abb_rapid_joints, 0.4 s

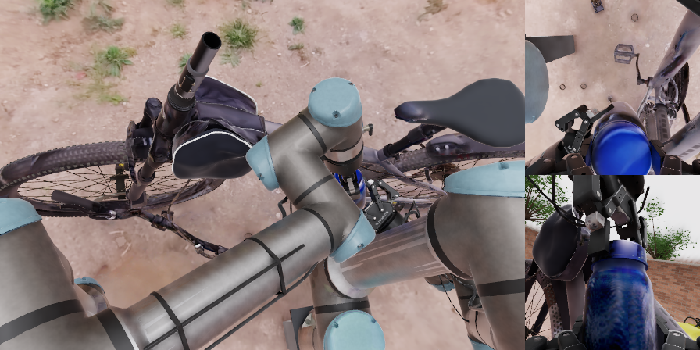R joints -3 -76 141 -53 -43 -23, 324 -315 611, 76 63 14, 59 -77 25, 70. L joints 25 -80 99 -125 -102 23, 323 -291 680, -8 -33 -94, 100 -2 -8, 62. Camera 77 -2 1422, 35 -13 -93, -16 -98 8
T_ROB_R: MoveAbsJ [-2.8,-76.2,141.0,-53.3,-43.3,-23.1], vmax, fine, tool0;
T_ROB_R: g_MoveTo 69.6;
T_ROB_L: MoveAbsJ [24.8,-80.0,98.9,-124.6,-102.4,23.4], vmax, fine, tool0;
T_ROB_L: g_MoveTo 62.3;

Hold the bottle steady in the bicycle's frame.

T_ROB_R: g_MoveTo 29.8;
T_ROB_L: MoveAbsJ [24.8,-80.0,98.9,-124.5,-102.4,23.3], vmax, fine, tool0;
T_ROB_L: g_MoveTo 87.1;
